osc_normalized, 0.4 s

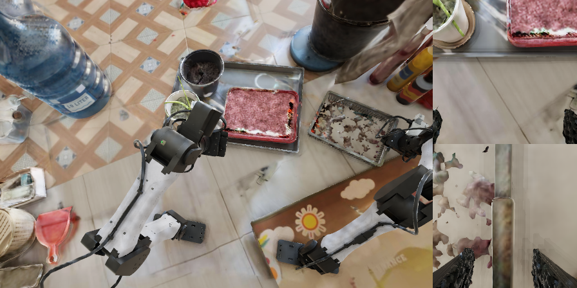R 454 -498 32, 38 6 -92, -34 -92 -20, 46. L 274 148 268, 45 0 -89, 0 -100 -1, 92. Camera 51 19 891, 32 14 -94, 19 -98 -9

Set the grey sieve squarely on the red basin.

[-0.003, -0.001, -0.006, 0.000, 0.000, 0.000, 0.02, 0.000, 0.000, 0.000, 0.000, 0.000, 0.000, -0.92]
